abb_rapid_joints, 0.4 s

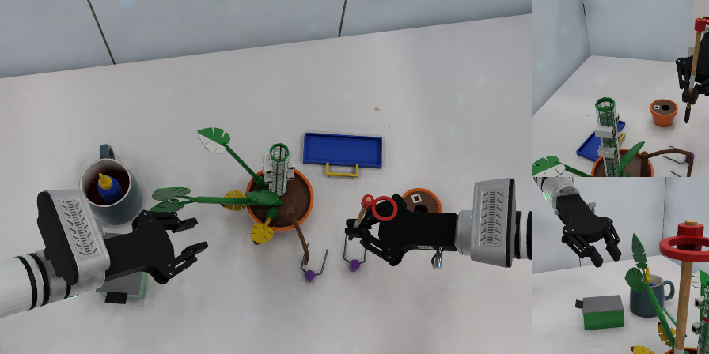R joints 12 94 -96 -65 112 73 -99, 341 -120 168, 26 88 -40, 96 -28 1, 5. L joints -11 -82 108 97 -101 -52 67, 343 90 204, 30 -78 -55, -94 -32 -6, 27. Camera 102 23 1030, 35 -4 -94, -11 -99 0
T_ROB_R: MoveAbsJ [11.7,94.4,-96.4,-65.3,111.9,72.9,-99.2], vmax, fine, tool0;
T_ROB_R: g_MoveTo 5.4;
T_ROB_L: MoveAbsJ [-11.4,-82.3,108.3,96.7,-100.8,-51.9,67.4], vmax, fine, tool0;
T_ROB_L: g_MoveTo 27.3;

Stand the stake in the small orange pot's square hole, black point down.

T_ROB_R: MoveAbsJ [4.5,97.4,-92.7,-70.4,108.1,67.7,-96.1], vmax, fine, tool0;
T_ROB_R: g_MoveTo 0.0;
T_ROB_L: MoveAbsJ [-7.3,-80.7,108.3,97.5,-95.1,-47.4,62.6], vmax, fine, tool0;
T_ROB_L: g_MoveTo 28.6;
